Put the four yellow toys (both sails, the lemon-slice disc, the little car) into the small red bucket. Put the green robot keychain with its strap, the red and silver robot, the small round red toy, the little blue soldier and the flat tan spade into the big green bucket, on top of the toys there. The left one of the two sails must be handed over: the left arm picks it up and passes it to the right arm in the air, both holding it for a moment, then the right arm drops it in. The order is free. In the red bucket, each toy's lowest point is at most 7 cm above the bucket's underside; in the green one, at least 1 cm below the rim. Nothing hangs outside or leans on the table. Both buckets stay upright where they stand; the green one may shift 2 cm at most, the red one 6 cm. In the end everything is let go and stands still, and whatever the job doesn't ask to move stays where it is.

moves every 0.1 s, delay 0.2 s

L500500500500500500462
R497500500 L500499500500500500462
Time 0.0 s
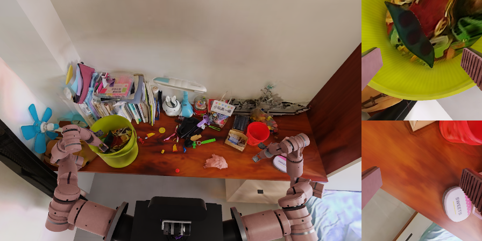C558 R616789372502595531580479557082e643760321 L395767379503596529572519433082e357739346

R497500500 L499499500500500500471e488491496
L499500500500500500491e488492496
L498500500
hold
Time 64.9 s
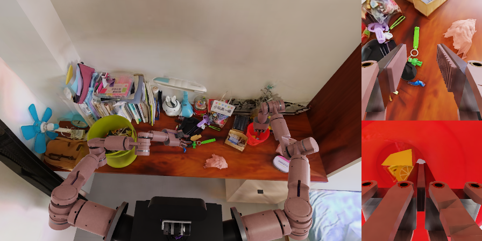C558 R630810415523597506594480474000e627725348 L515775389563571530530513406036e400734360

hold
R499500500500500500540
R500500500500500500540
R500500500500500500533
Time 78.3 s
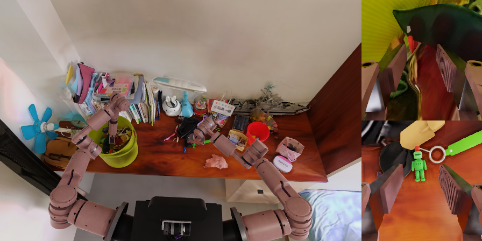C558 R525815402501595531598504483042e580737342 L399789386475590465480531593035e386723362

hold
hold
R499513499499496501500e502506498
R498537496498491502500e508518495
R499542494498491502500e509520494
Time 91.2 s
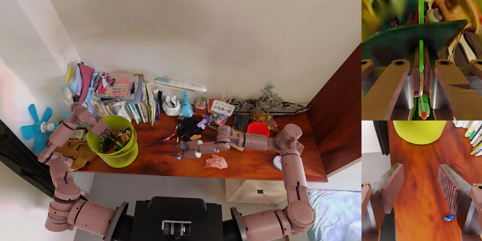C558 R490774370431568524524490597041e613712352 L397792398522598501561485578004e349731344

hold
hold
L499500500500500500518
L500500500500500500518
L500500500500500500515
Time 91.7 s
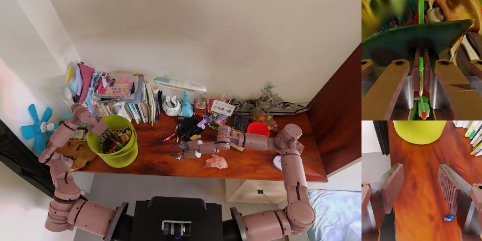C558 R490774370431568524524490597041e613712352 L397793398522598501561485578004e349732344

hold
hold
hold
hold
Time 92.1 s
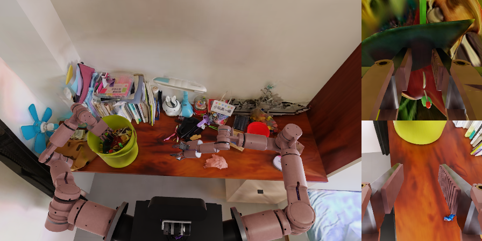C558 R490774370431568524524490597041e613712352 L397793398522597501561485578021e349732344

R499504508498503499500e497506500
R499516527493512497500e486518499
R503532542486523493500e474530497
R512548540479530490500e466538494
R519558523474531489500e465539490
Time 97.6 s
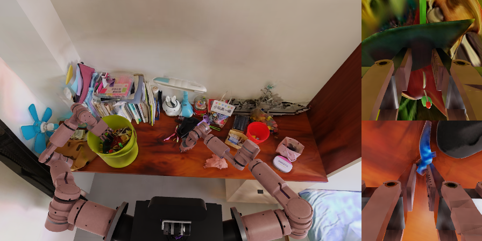C558 R507826394487597519593506535012e569732339 L397793398522597501561485578021e349732344

R487481502514484501500e521506508
R490486492512484500500e522506507
R492490486509485500500e520505506
R495495484506488500500e517504504
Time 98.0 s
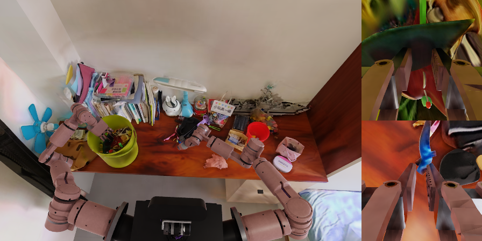C558 R502817398479591536582496557012e579735342 L397793398522597501561485578021e349732344

R498498489504492500500e511503503
R499499496502497500500e505501501
R500500500
hold
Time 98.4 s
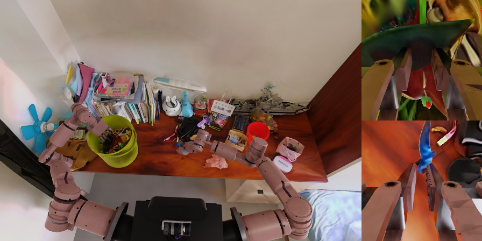C558 R500815393474588540573491568012e585737344 L397793398522597501561485578021e349732344

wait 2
R496494503502499502500e504498502
R487477510506495507500e513494507
R477456514512489513500e525487512
R472439510516484517500e534481515
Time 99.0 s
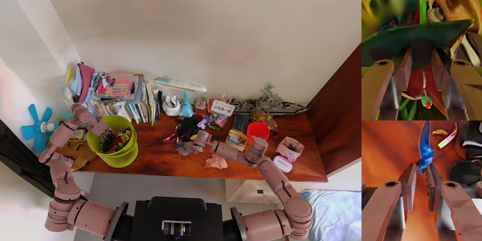C558 R498813394470586542572491569012e587736344 L397793398522597501561485578021e349732344

R473431495516481518500e540476515
R478431476514479518500e542473512
R486437460511478517500e542473509
R496449452507480514500e539475505
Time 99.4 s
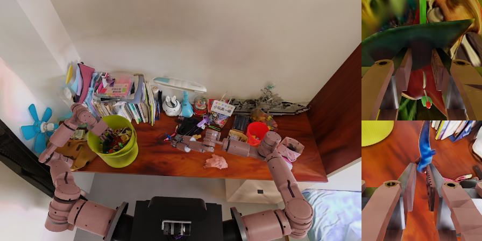C558 R485786394440564548555489583012e601728349 L397793398522597501561485578021e349732344

R502463457504485510500e530480502
R503479472502491506500e518488500
R503493490501497502500e507496500
R501499499
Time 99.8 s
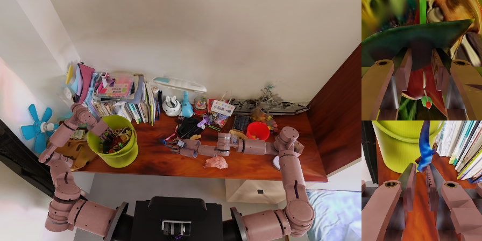C558 R482766377418546535534489593012e615719351 L397793398522597501561485578021e349732344

hold
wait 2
L500500500500500500509
L500500500500500500509
L500500500500500500506
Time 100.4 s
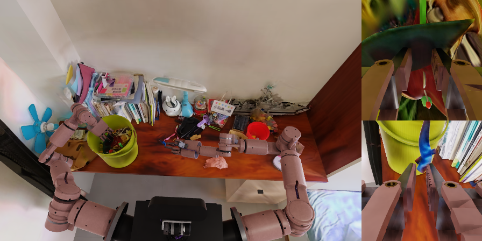C558 R482765375417545534532489594012e616718351 L397793398522597501561485578021e349732344

hold
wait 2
L502480503503503499500e499493502
L504430507512510497500e494476503
L503377504523517496500e489458501
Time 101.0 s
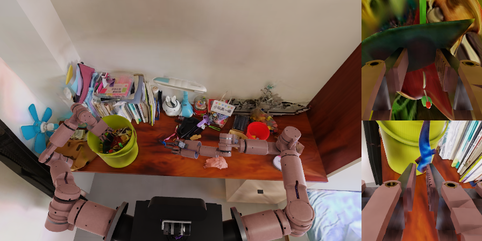C558 R482765375417545534532489594012e616718351 L397792398522597502561484577029e349730344

L494353489531523500500e485448496
L483361473534523506500e485448491
L477394467531518510500e487458488
L482437476521511508500e491475490
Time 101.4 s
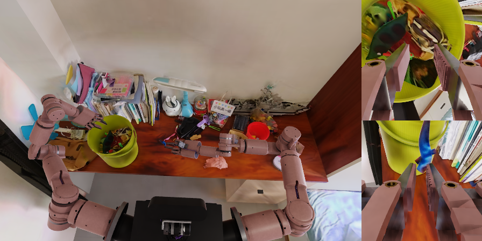C558 R482765375417545534532489594012e616718351 L396743395529592527579461548029e344716343

L492475491509504503500e496490495
L499495498
hold
hold
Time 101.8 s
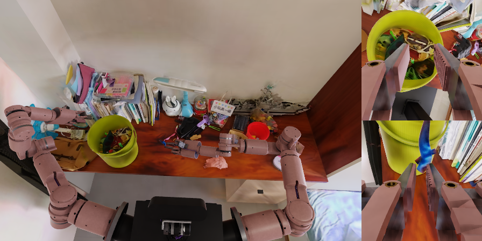C558 R482765375417545534532489594012e616718351 L389719388527585546587458526029e341705340

hold
L509504503499502499500e503502504
L533516509496511498500e512510513
L565532513493521496500e524520524
L592544510492528493500e536530531
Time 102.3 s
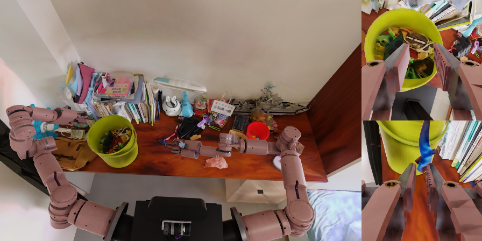C558 R482765375417545534532489594012e616718351 L393721388529585543588458523029e343707342

L609551502491532492500e546536533
L618553490492534491500e554536530
L617549478494533491500e556535524
L604541469496528491500e553530517
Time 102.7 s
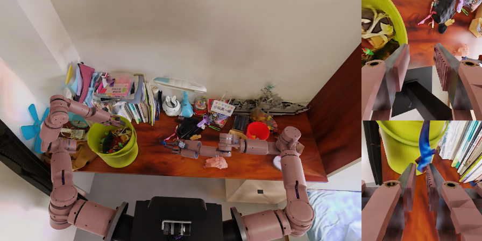C558 R482765375417545534532489594012e616718351 L433739389551585517586450490029e359718353

L581531469497522493500e543523510
L548519478498513496500e527513505
L518506490499504498500e511505502
L503501498
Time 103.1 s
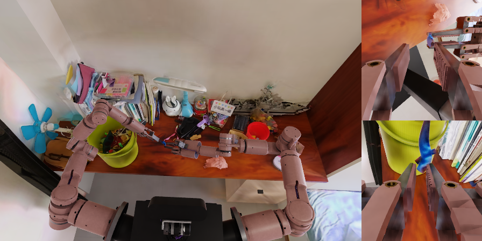C558 R482765375417545534532489594012e616718351 L472755376561579490571440464029e378730359

hold
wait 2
L506507501e504503500
L516521503e510511499
L517524502e511513498
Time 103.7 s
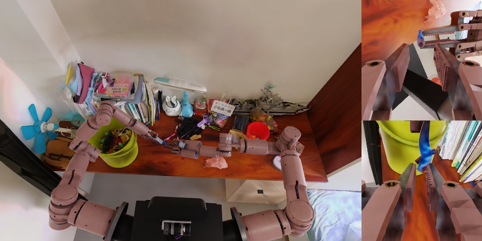C558 R482765375417545534532489594012e616718351 L475756375562578489570439463029e381731359

L508513499e506507499
L502503499
hold
hold
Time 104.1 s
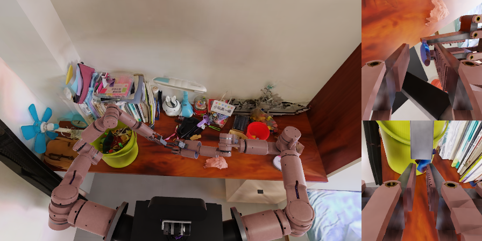C558 R482765375417545534532489594012e616718351 L479762376562578489570439463029e383735358

hold
L500501500500501500471
L500500500500501500471
L500500500500500501482
L500500500500500500491
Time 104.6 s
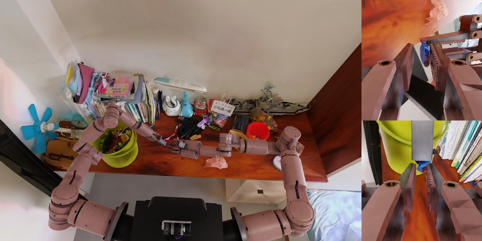C558 R482765375417545534532489594012e616718351 L479762376562578489570439462019e383735358

L500500500500500500491
L500501500500500500491
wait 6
R500500500500500500530 L500500500500500500507
R500500500500500500530
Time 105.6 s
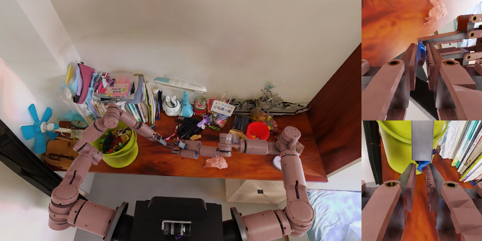C558 R482766375417545534532489594012e616718351 L480762375562577489569439462010e383735358

R500500500500500500522
R500500500500500500505
hold
hold
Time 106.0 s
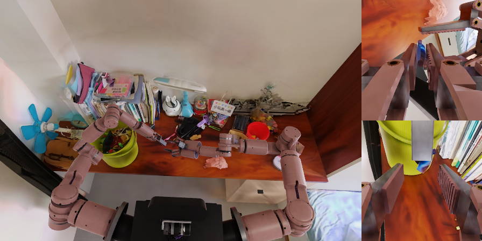C558 R482766375417545534532489594040e616718351 L480762375562577489569439462010e383735358

L484499508502498503500e493496500
L445496525505493509500e476486498
L404488539507488515500e459476495
L383480539508485518500e452470490
L390474529508485516500e456471487
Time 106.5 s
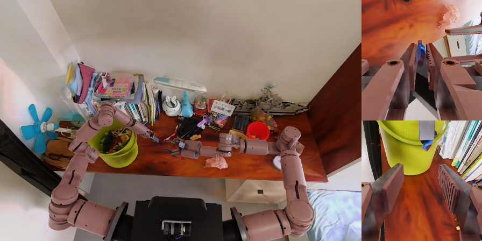C558 R482766375417545534532489594040e616718351 L464762383555584496578448465010e377731358

L426479515506489511500e470480489
L470491505502496504500e488491495
L495498501
hold
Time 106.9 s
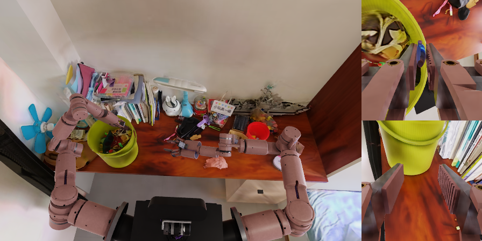C558 R482766375417545534532489594040e616718351 L427754395537592513591467475010e361722355

hold
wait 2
L485539490490497507500e498510497
L452608463471493520500e494528491
L442617449467493522500e493532488
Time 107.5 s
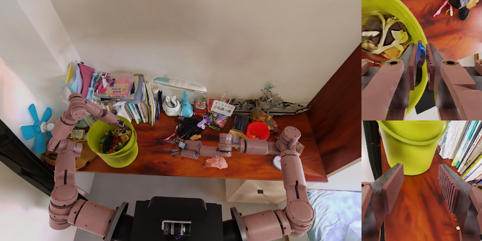C558 R482766375417545534532489594040e616718351 L425756394535593511592468477010e361722354

L469558469483496511500e496517493
L494512493497499503500
hold
hold
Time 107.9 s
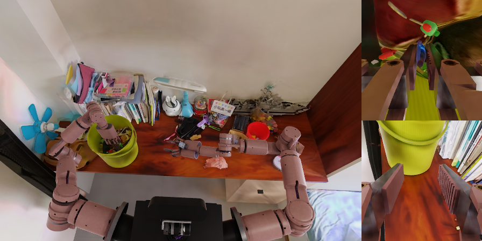C558 R482766375417545534532489594040e616718351 L409789381513598483598485491010e359731351

hold
hold
L500500500500500500520
L500500500500500500520
L500500500500500500515
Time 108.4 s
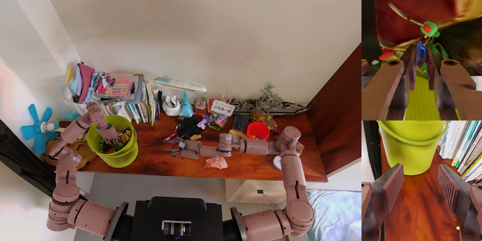C558 R482766375417545534532489594040e616718351 L409789381513598483599486491013e359731351

hold
hold
hold
R500501510497504500500e498503500
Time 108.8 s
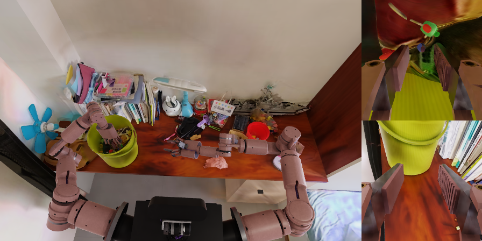C558 R482766375417545534532489594040e616718351 L409789381513598483599486491029e359731351

R503505536488515502500e493512499
R509514563476529504500e487523497
R521529575466540505500e481532495
R535546569458545505500e478536492
R545561550454546505500e479536489
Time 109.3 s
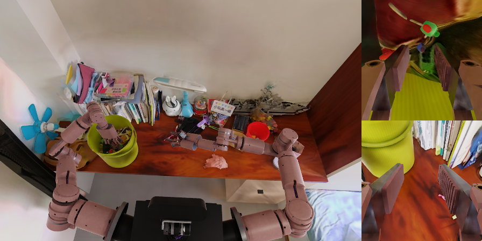C558 R485768390425549544553506584040e613723350 L409789381513598483599486491029e359731351

R546567524456543505500e481533488
R538559503463534503500e486526489
R522538494477520502500e491515493
R507515496491507501500e498506497
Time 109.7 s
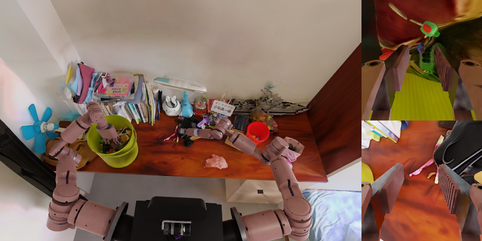C558 R506795411453577544587549506040e604738347 L409789381513598483599486491029e359731351

R501503499
hold
hold
hold
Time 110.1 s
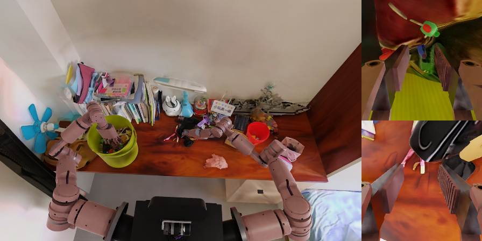C558 R510802409457582538586550488040e602741345 L409789381513598483599486491029e359731351

hold
R504500506499504501500e499500500
R513501521495514502500e493500500
R524504535490526503500e485499499
R533510537485535505500e481498499
R538519527480538505500e479497499
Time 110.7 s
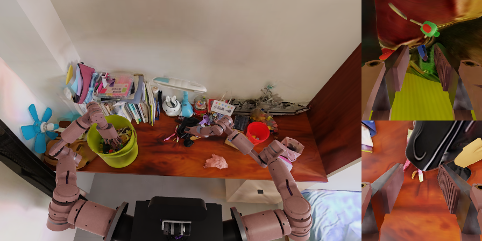C558 R515802416461583540581551473040e600741345 L409789381513598483599486491029e359731351

R538527511478538505500e478496499
R530530495478534504500e481497498
R522527487481526502500e484497498
R511517487488515501500e490498499
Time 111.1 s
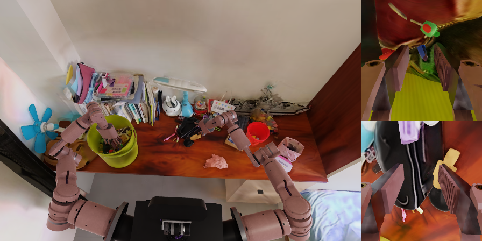C558 R531811423475591533547541422040e592740345 L409789381513598483599486491029e359731351

R503506494496505501500e497500500
hold
hold
hold
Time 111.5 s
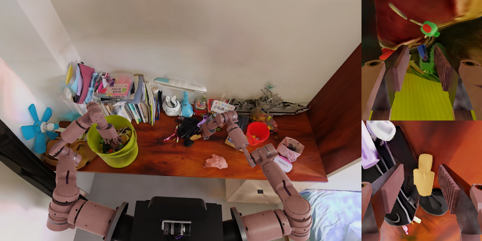C558 R535817419478595524530530409040e588739345 L409789381513598483599486491029e359731351

hold
R499506502e496497500
R498520505500502500500e489495499
R497530504e485494498
R496525499e487496498
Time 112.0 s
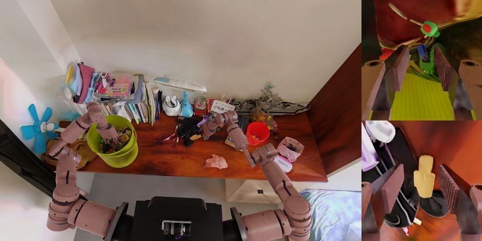C558 R535820420479595524529530409040e588739345 L409789381513598483599486491029e359731351

R498511498e494498499
hold
hold
hold
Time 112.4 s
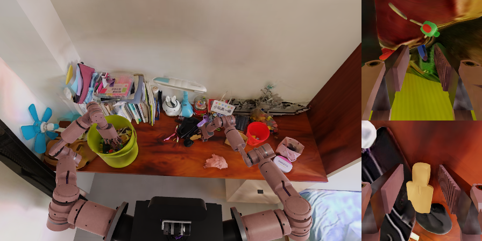C558 R534827421479595524528529409041e584738344 L409789381513598483599486491029e359731351

hold
R500500500500501500460
R500500500500501500460
R500500500500500500469
R500500500500500500484
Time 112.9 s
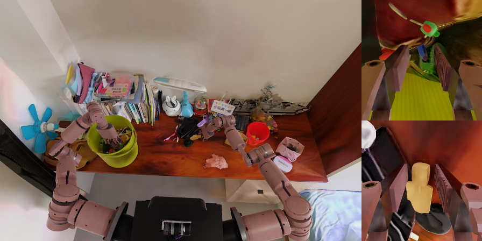C558 R535827421479595524528529409024e584738344 L409789381513598483599486491029e359731351

R498500500500500500484
R499500500500500500484
hold
hold
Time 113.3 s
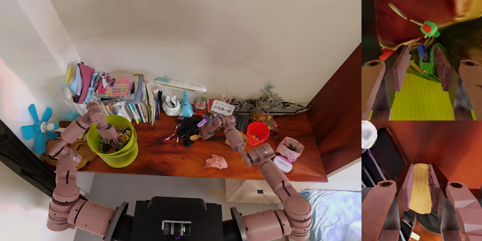C558 R535827421479595524528529408017e584738344 L409789381513598483599486491029e359731351

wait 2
R499498499498503503490e506505500
R498493496495508510490e517512500
R497488492492511514490e527518500
R501491492494508510490e522514499
R500496497498504505490e511507499
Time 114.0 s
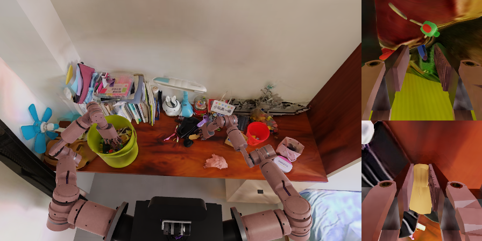C558 R533826420473594522520528406017e586740344 L409789381513598483599486491029e359731351

hold
hold
hold
hold
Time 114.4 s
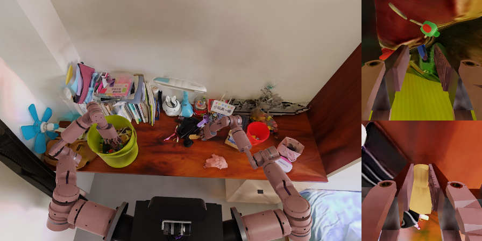C558 R533824418466592520510525404017e592744344 L409789381513598483599486491029e359731351

R487493496498501504490e499501499
R455475484494505516490e498507496
R422451467489509528490e499517490
R410431452484509534490e498521487
R418419444481506535490e497521486
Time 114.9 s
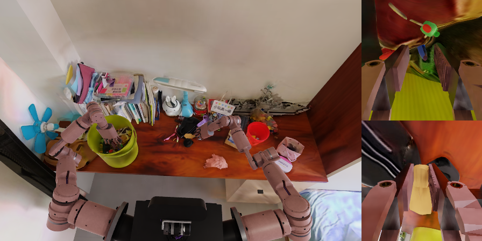C558 R520816414452586518500520402017e592745343 L409789381513598483599486491029e359731351

R440424447482503529490e498518487
R466449464488500518490e498511492
R488480486496499507490e499504497
R498497498
